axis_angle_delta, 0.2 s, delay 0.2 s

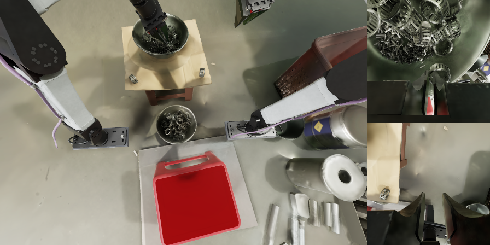R 320 -220 415, 43 12 -90, 28 -96 1, 28. L 330 30 338, 17 -34 -92, 26 -89 38, 6. Camera -94 7 740, 25 -6 -97, -7 -100 4

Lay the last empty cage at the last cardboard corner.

right position: 1.4 11.5 -0.9; rotation: -0.99 0.00 0.16 5.1; gripper: 2.2
left position: 5.5 8.3 4.0; rotation: 0.24 -0.85 -0.48 13.2; gripper: 0.0
